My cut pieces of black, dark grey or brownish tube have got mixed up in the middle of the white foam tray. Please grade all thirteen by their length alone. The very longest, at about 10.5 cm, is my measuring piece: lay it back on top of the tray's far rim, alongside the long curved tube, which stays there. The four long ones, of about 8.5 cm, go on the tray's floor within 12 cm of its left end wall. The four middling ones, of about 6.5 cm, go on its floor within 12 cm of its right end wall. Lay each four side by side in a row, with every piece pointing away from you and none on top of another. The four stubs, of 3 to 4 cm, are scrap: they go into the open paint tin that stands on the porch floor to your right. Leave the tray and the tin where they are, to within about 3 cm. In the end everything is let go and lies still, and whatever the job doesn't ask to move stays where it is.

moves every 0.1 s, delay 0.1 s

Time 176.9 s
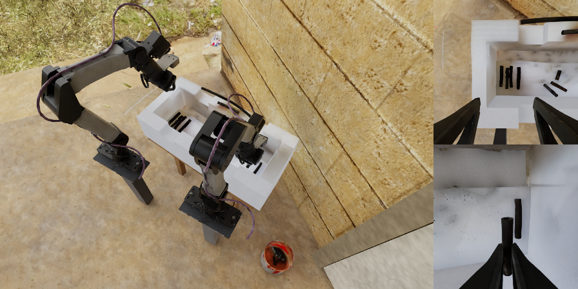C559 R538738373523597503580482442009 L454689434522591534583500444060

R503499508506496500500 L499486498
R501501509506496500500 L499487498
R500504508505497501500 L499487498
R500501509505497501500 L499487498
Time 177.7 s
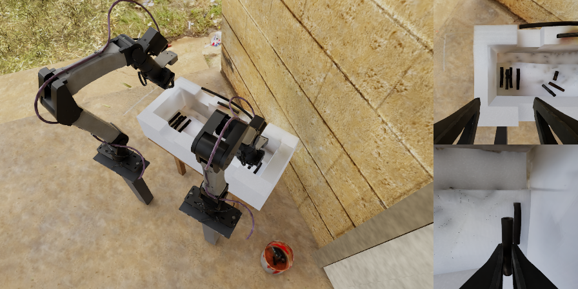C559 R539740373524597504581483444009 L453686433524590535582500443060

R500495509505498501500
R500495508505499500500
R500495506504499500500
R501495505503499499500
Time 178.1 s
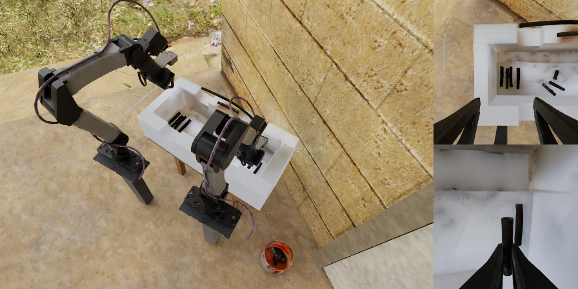C559 R539740374523597506582484445009 L453686433524591535582500443060

R501496503
R501498501
hold
hold
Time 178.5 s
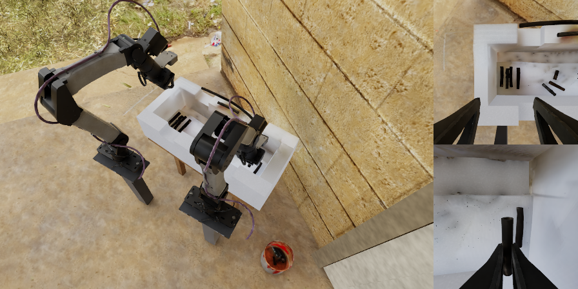C559 R539739375523597508582485445009 L453686433524591535582500443060

hold
R501506500
R501511500
R501521499
R500529498
R501530498
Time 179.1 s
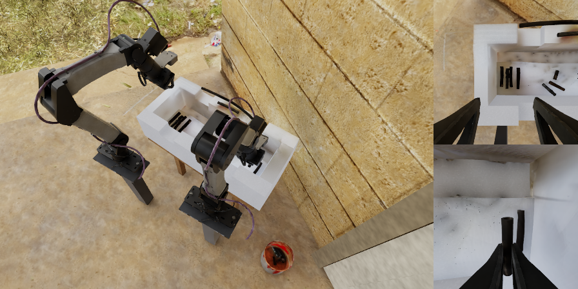C559 R539742375524597509582485445009 L453686433524591535582500443060

R503525500
R504516502
R503512502
R502509500
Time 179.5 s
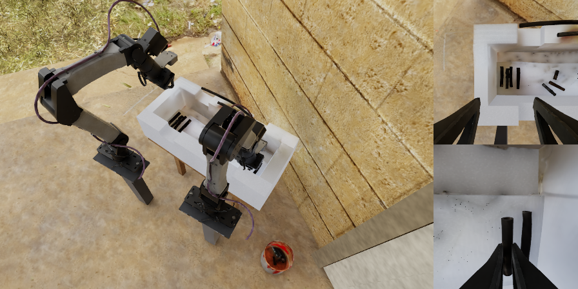C559 R540748374524597509582485445009 L453686433524591535582500443060

R500508498
R499507497
R498507496
R497507496498501502514
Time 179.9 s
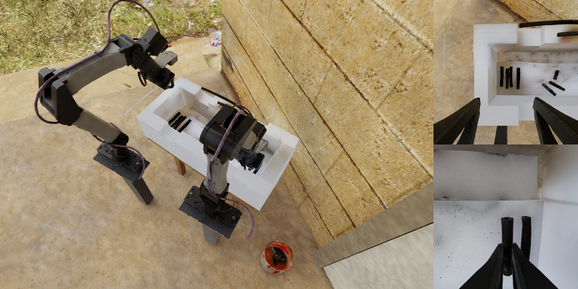C559 R541749375525596510582485445009 L453686433524591535582500443060

R497507496498501502507
R497506496
R499503497
hold
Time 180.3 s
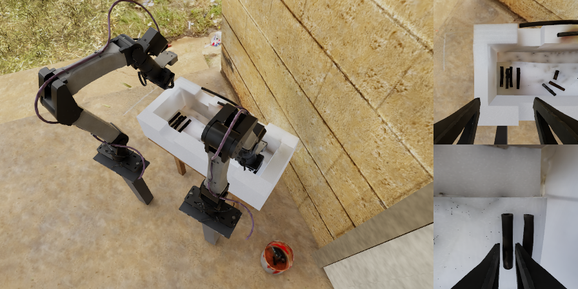C559 R540750374524597509582485445017 L453686433524591535582500443060

hold
hold
R499495501
R498490501
R496475502
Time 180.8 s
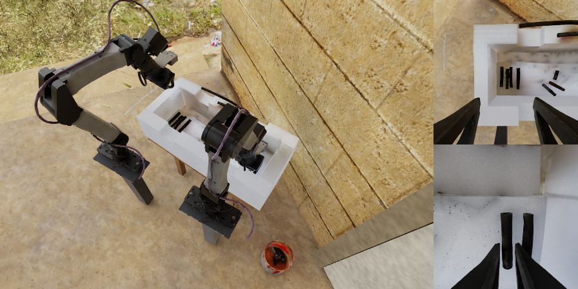C559 R540750374523597508582485445017 L453686433524590535582500443060

R496459505501502500500
R490450514504505500500
R482450519504507500500
R471465518502508502513
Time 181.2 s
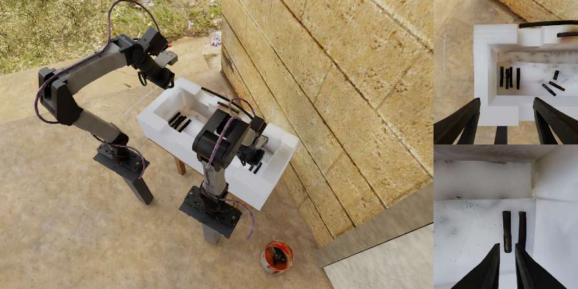C559 R539740377524596511581486443017 L453686433524590535582500443060

R466476516501510503513
R467484517501512502508
R469486520502513501500
R472488524503514499500
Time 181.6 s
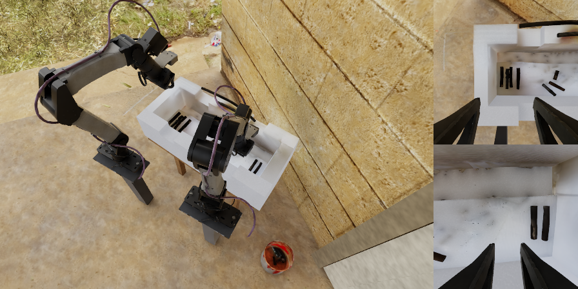C559 R527734384521597513579491440029 L453686433524590535582500443060

R473492525503515499500
R472494524503515499500
R473494525504515499500
R473493526505514498500
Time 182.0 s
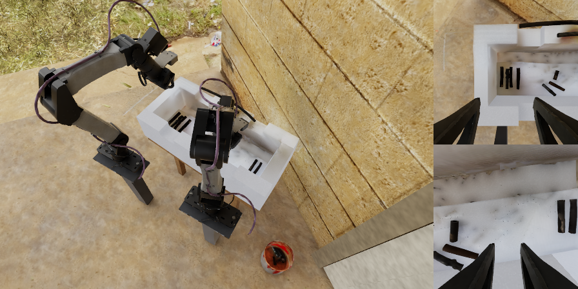C559 R516733392520597513574493433029 L453686433524590535582500443060

R473493527505514498500
R475495526504513498500
R479496523504512498500
R484497519503511497500
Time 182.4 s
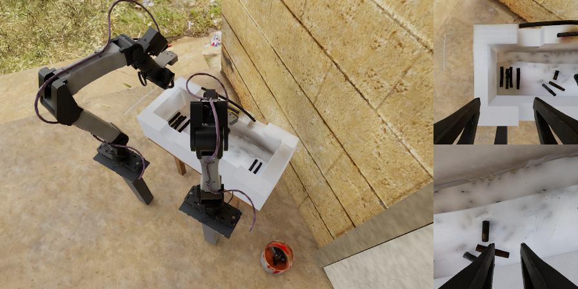C559 R505733401521597515568497426029 L453686433524590535582500443060

R488499514503509497500
R492500512503507497500
R494501510502506497500
R496500510502505496500
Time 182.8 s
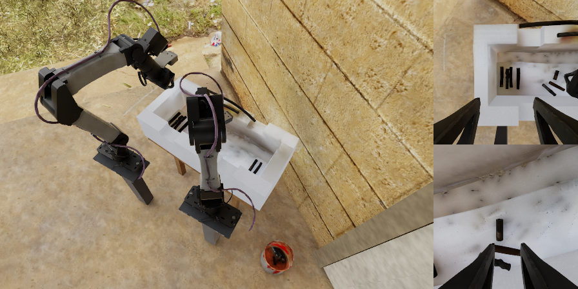C559 R500736403521597514563498422029 L453686433524590535582500443060

R496498512503503496500
R498496511503502496500
R500497509503502497500
R501499509503502497500
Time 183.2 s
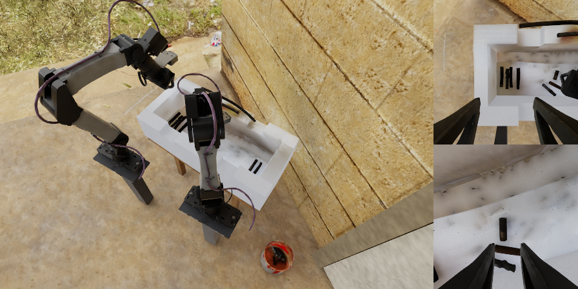C559 R499737404522597514561497421029 L453686433524590535582500443060

R501502508503501497500
R501501506502501496500
R501499505502501496500
R501497503502501496500
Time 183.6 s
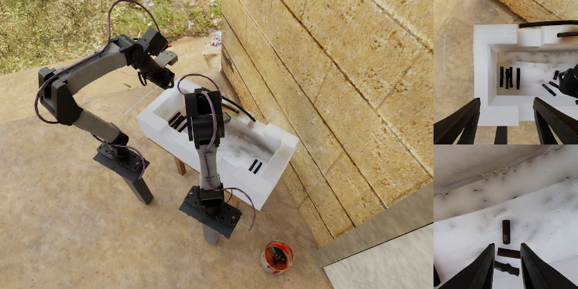C559 R498739406522596515560499420029 L453686433524590535582500443060

R502496503501501497500
R502496502501501497500
R503497502501500497500
R502497502501500497500
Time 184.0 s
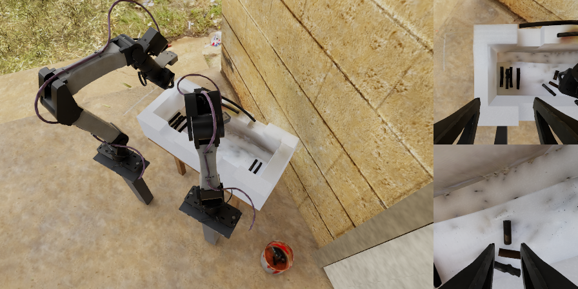C559 R498739406523596515560499420029 L453686433524590535582500443060

R501497502
R501497501
R501498502
R500498502
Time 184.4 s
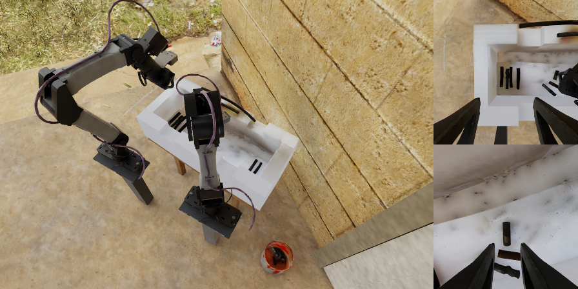C559 R499738406525596516560498420029 L453686433524590535582500443060

R500498502
R500498502
R500498502
hold
hold
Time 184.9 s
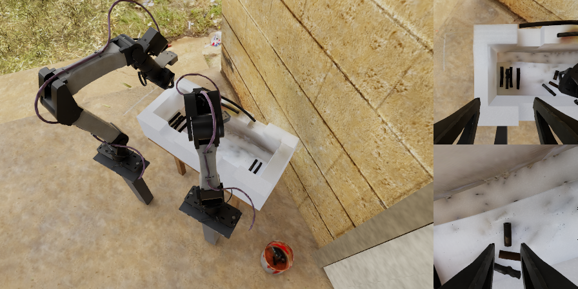C559 R499738407525595516560498420029 L453686433524590535582500443060

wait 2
R500507499
R499514498
R500522497
R500529494
R500530492
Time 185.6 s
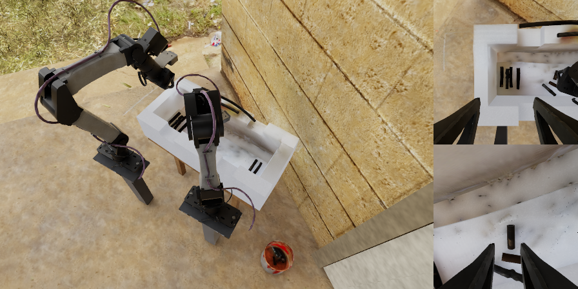C559 R499740408525595518560499420029 L453686433524590535582500443060

R500524493
R500520495
R500518495
R500518493
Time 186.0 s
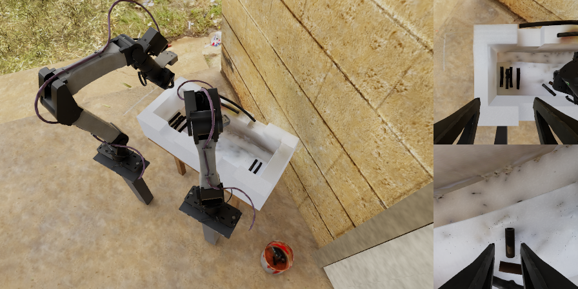C559 R499745407525595518560499420029 L453686433524590535582500443060

R500518492
R500516492
R500516492
R500516491
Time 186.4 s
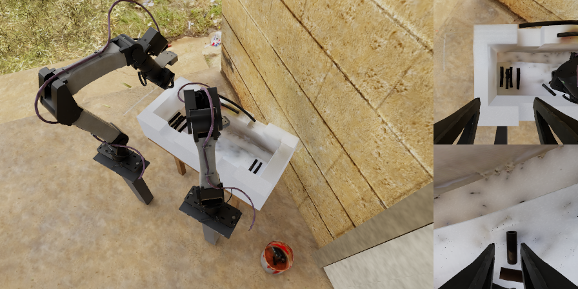C559 R499748408525595518560500420029 L453686433524590535582500443060

R500514490
R500512490497500500500
R500510491497500500495
R500510491497500500495
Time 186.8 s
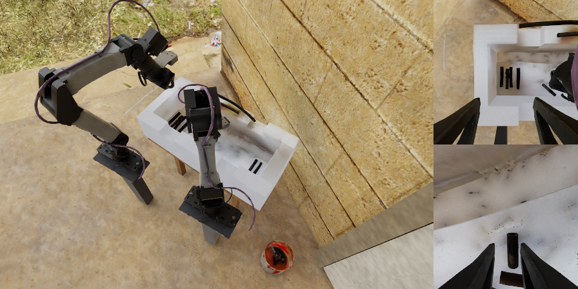C559 R499749408525595518560500420028 L453686433524590535582500443060

R500510490497500500495
R500509490497500500495
R500508491497500500495
R500505494498500500495
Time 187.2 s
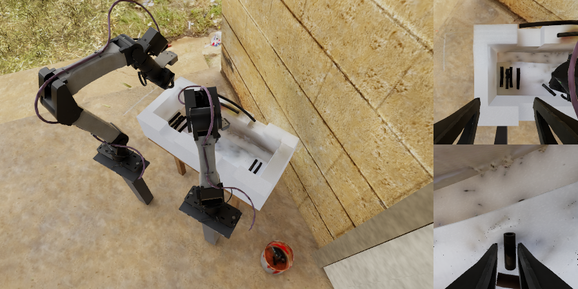C559 R499751407525595517560499420021 L453686433524590535582500443060

R499502498499500500495
R500502497499500500495
R500502497499500500495
R500502497499500500495
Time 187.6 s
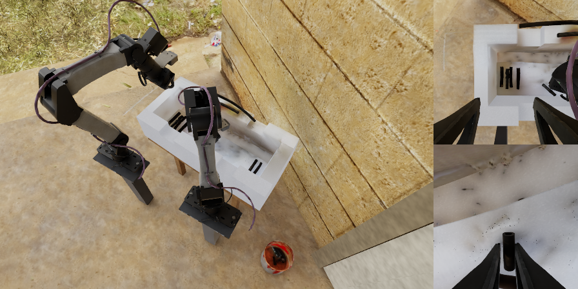C559 R498751407525595517560499420015 L453686433524590535582500443060

R500502497499500500495
R501501497499500500495
R501501496498500500495
R501501496498500500495
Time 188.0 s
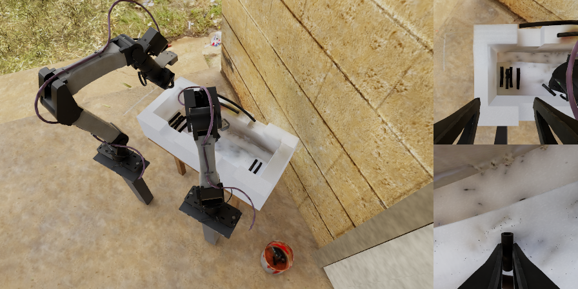C559 R498751407525595518560500420010 L453686433524590535582500443060

R501501496498500500495
R501501496498500500508
R501501496
R501501496
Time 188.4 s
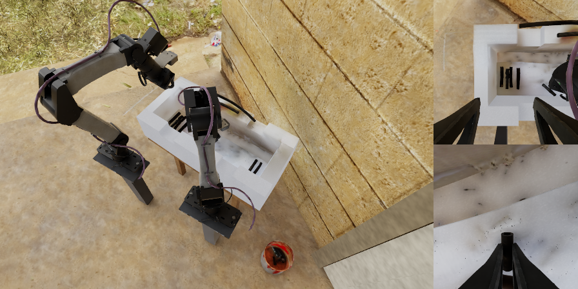C559 R498751407525595518560500420010 L453686433524590535582500443060

R500501496
R500501497
R500501497
R500501497
R500501497
R500501497
R500501497
R500501497
R500501497
R500501497
R500501497
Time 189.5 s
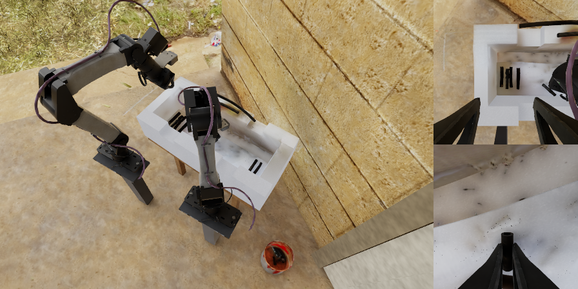C559 R498751407525595518560499420010 L453686433524590535582500443060

R500501497
R500495498
R500488498
R501470498
R501453500
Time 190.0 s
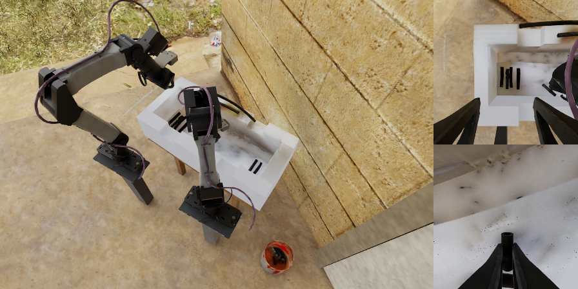C559 R499751405525596514560496420010 L453686433524590535582500443060

R509437501506501501500
R516427508511502502500
R525437504512504502500
R528451499510503502500
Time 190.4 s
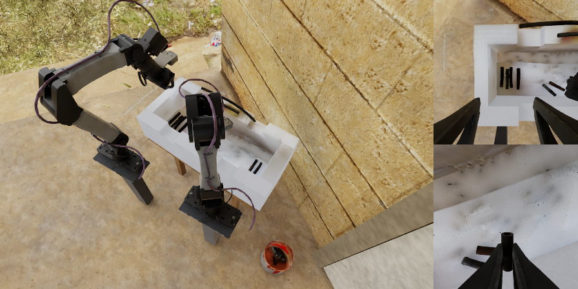C559 R502738397525597507557491419010 L453686433524590535582500443060

R527462496509502501500
R528469493509501501500
R529472492510501501500
R530473494511501500500
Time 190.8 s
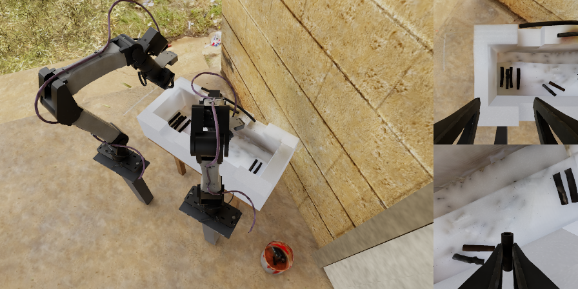C559 R512729390523597504552491415010 L453686433524590535582500443060

R531473495511501500500
R532473495511501499500
R533474495511500499500
R533475494511500498500
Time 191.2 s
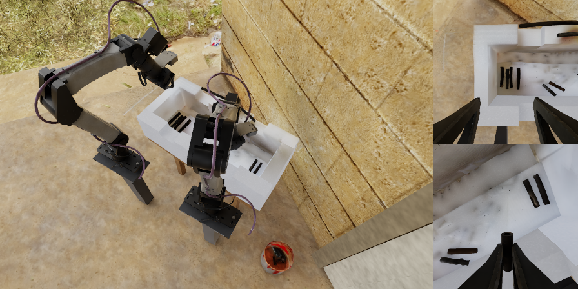C559 R522724381521598502546492412010 L453686433524590535582500443060

R534475493511499498500
R534476493511499497500
R536477492511499497500
R536477492510499496500
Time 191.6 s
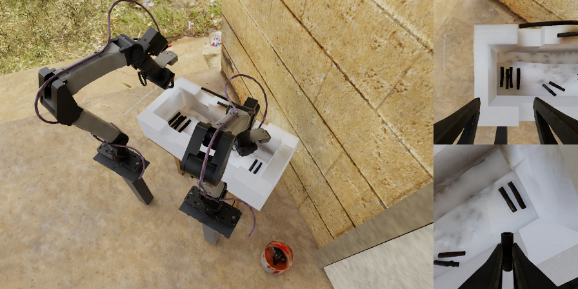C559 R531721372517599500540493409010 L453686433524590535582500443060

R537478492510498495500
R539477492511498494500
R542475492511498492500
R544474493511498491500
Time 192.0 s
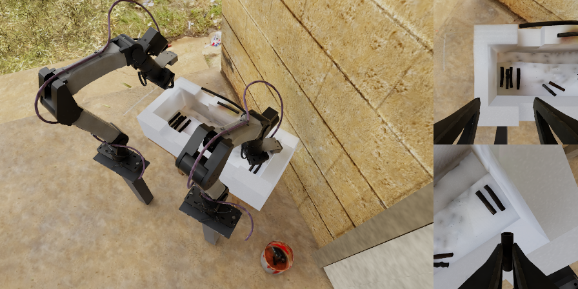C559 R538720362511599498535494407010 L453686433524590535582500443060

R546474493511498490500
R548476491511498489500
R548478489510498489500
R548482487508498489500
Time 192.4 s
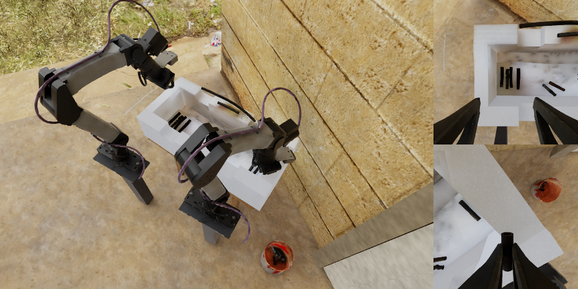C559 R547717352509600499530496405010 L453686433524590535582500443060

R549483485507497489500
R550484484506498488500
R549489482506498488500
R549493480505498487500
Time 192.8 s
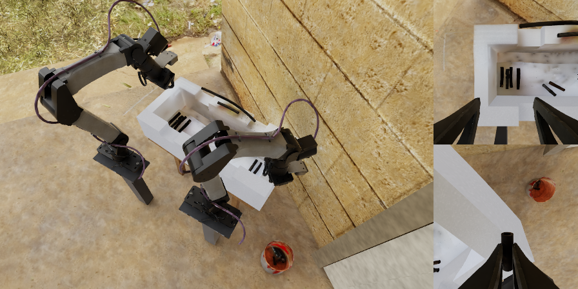C559 R554717343506600500525499403010 L453686433524590535582500443060

R549497480505498487500
R549501480504499485500
R550505479504499484500
R549508479503499483500
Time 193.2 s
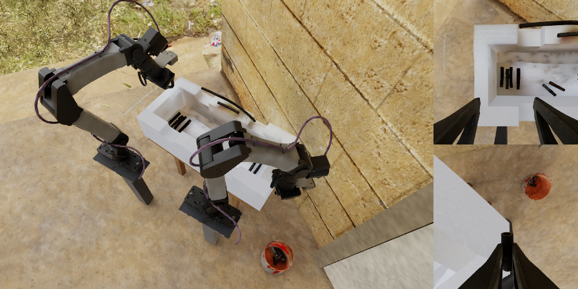C559 R559722333501600501521501402010 L453686433524590535582500443060

R545514478502500483500
R541519478502500484500
R538521478501500485500
R540522477501500485500
